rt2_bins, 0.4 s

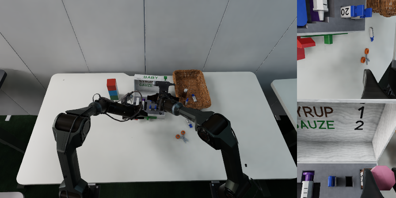R 482 -59 113, 66 -7 -75, -11 -99 0, 27. L 359 50 124, 6 -81 -58, -8 -58 81, 24. Camera -89 43 963, 55 -2 -84, -2 -100 1

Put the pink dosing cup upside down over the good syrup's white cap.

0 127 129 124 128 128 128 213 128 128 128 128 128 128 193
